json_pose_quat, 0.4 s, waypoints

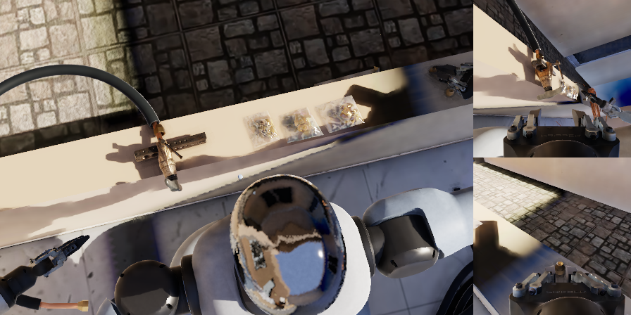R 370 -521 12, 60 52 -61, 65 -76 -1, 17. L 151 365 139, 40 -85 -34, -14 -43 89, 49. Camera -1 67 1396, 19 -5 -98, -23 -97 0
{"right": {"position": [0.370, -0.521, 0.012], "rotation": [0.155, -0.844, -0.309, -0.410], "gripper": 0.017}, "left": {"position": [0.151, 0.365, 0.139], "rotation": [0.533, 0.818, 0.054, 0.210], "gripper": 0.049}}

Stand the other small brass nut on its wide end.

{"right": {"position": [0.373, -0.522, 0.011], "rotation": [0.154, -0.844, -0.309, -0.410], "gripper": 0.003}, "left": {"gripper": 0.050}}
